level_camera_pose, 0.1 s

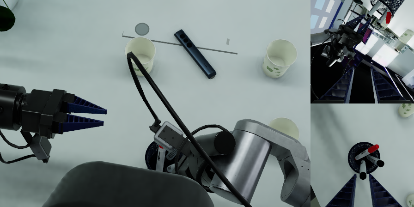R 53 996 241, -35 91 23, 57 2 82, 29. L -107 899 309, 99 7 -15, 8 59 80, 38. Camera 1140, 0 94 35, 100 0 0
R513749310465591523557502582029 L473725327599507485508559580038

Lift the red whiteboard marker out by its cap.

R513742313468592523564503577032 L472724321600502494503569573038
